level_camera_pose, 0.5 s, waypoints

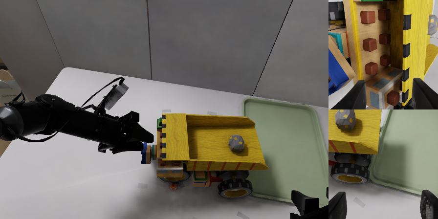R 276 453 158, -7 70 71, 100 1 9, 64. L -49 507 306, 81 58 5, 58 -82 0, 39. Camera 693, 0 78 62, 100 0 0
R569613289493570571600501509064 L488627326581558505558418500039

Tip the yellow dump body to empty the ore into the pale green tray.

R569613290493570571600501510064 L493623331587550501550413500040
